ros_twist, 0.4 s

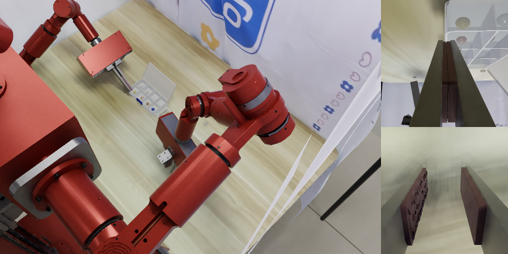R 261 -164 35, -19 10 -98, 19 98 6, 25. L 353 149 37, 1 -80 -60, 100 0 2, 0. Camera -7 -528 1024, 35 37 -86, 73 -69 0

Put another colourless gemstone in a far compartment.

right_twist: {linear: {x: -0.042, y: -0.126, z: 0.007}, angular: {x: -0.11, y: 0.09, z: 0.05}}
right_gripper: {position: 0.024}
left_twist: {linear: {x: 0.000, y: 0.000, z: 0.000}, angular: {x: 0.00, y: 0.00, z: 0.00}}
left_gripper: {position: 0.000}
